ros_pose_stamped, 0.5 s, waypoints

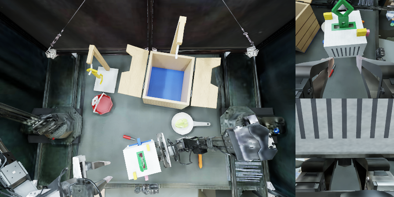R -132 32 148, -24 96 16, 97 24 -1, 22. L -155 149 301, 15 -73 -66, -99 -16 -4, 38. Camera -1 1 881, 17 2 -98, 0 -100 -2
right_pose: {position: {x: -0.1318, y: 0.0319, z: 0.1475}, orientation: {x: -0.403, y: -0.509, z: -0.467, w: 0.601}}
right_gripper: {position: 0.0217}
left_pose: {position: {x: -0.1554, y: 0.1494, z: 0.3010}, orientation: {x: 0.689, y: -0.597, z: 0.326, w: 0.251}}
left_gripper: {position: 0.0377}

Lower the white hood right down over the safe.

right_pose: {position: {x: -0.1318, y: 0.0319, z: 0.1480}, orientation: {x: -0.402, y: -0.508, z: -0.467, w: 0.602}}
right_gripper: {position: 0.0000}
left_pose: {position: {x: -0.1007, y: 0.2079, z: 0.2870}, orientation: {x: 0.664, y: -0.660, z: 0.270, w: 0.225}}
left_gripper: {position: 0.0387}
